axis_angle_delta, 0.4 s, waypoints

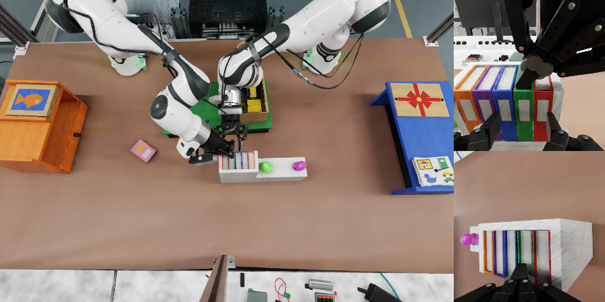R 590 35 224, 13 55 -82, 2 -83 -56, 0. L 554 37 182, 92 2 -39, 2 -100 -1, 59. Camera 853 32 1049, -32 -1 -95, 0 100 -1

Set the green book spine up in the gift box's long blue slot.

right position: -2.6 -0.4 -0.4; rotation: -0.68 0.24 0.69 1.0; gripper: 0.0
left rotation: -0.74 -0.21 0.64 0.5; gripper: 6.0
